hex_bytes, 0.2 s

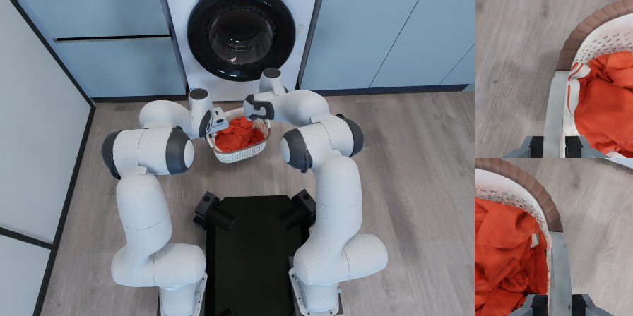R 109 1067 796, -2 100 1, 92 2 39, 14. L -159 1070 694, 0 100 -1, 93 0 36, 15. Camera 1321, -2 88 48, 100 2 0

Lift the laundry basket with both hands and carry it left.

80F7CD946800800800E4680A7CF946800800800E45
